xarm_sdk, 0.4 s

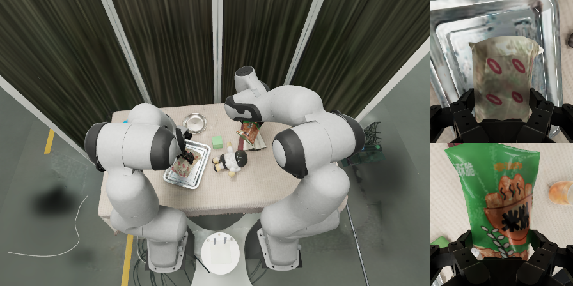R 489 -152 171, -10 -19 -98, -44 -88 21, 78. L 359 185 39, -11 -18 -98, -47 -85 21, 71. Camera -160 25 1168, 48 0 -88, -2 -100 -1
right.set_servo_cartesian([489.4, -152.1, 170.7, 167.8, 0.1, -26.5])
right.set_gripper_position(781)
left.set_servo_cartesian([359.4, 184.8, 39.5, 167.7, 0.3, -29.1])
left.set_gripper_position(709)

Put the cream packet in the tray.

right.set_servo_cartesian([492.8, -143.4, 170.4, 167.8, 0.0, -26.4])
right.set_gripper_position(780)
left.set_servo_cartesian([359.8, 184.8, 39.6, 167.6, 0.3, -29.1])
left.set_gripper_position(848)
